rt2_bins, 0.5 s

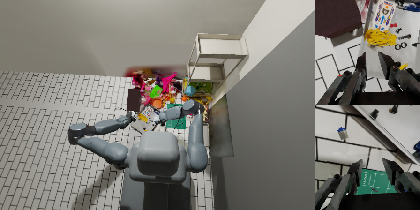R 361 -19 73, 1 4 -100, 98 22 2, 41. L 389 266 157, 40 -14 -91, -35 -94 0, 24. Camera 10 2 1552, 36 2 -93, 6 -100 0

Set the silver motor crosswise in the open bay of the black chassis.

0 79 153 110 120 129 169 150 128 128 128 128 128 128 193
